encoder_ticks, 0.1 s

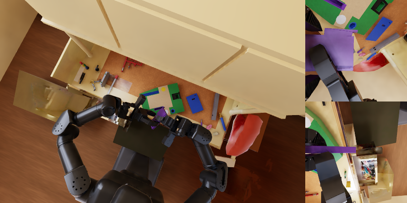R joints -61 -35 57 -94 13 -34 75, 429 10 143, -2 56 -83, 13 82 56, 12. L joints -59 54 -61 -104 119 49 2, 423 11 143, 10 -89 -46, -48 -44 76, 84. Camera 413 46 1126, 11 4 -99, 38 -93 0
1350,1655,2698,979,2194,1666,2900,12,1378,2663,1350,860,3406,2605,2066,84

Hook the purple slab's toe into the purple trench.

1350,1655,2698,979,2194,1666,2900,0,1376,2679,1355,856,3410,2614,2058,84
